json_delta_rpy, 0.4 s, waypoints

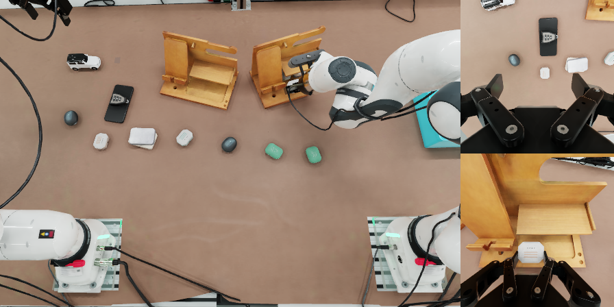R 550 -201 38, 41 16 -90, 30 -95 -3, 60. L 541 508 419, -4 6 -100, -23 -97 -5, 88. Camera -48 26 1045, 32 2 -95, -1 -100 -3

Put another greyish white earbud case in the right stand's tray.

{"right": {"position": {"x": 8.2, "y": 5.6, "z": -9.9}, "rotation": {"roll": 0.0, "pitch": -0.1, "yaw": 0.2}, "grip": 0.83}}
